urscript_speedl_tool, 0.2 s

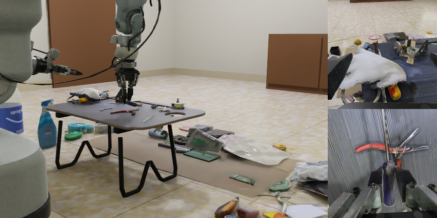R -139 246 1415, -5 100 6, 79 0 61, 18. L -369 163 1620, 75 24 62, 64 0 -77, 101. Camera 295, 0 19 98, 100 0 0

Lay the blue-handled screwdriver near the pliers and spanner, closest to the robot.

speedl(in_tool([0.002, -0.136, 0.003, 0.02, 0.04, -0.17]), a=5) # right
rq_move(255) # right
speedl(in_tool([0.000, 0.000, 0.000, 0.00, 0.00, 0.00]), a=5) # left
rq_move(0) # left
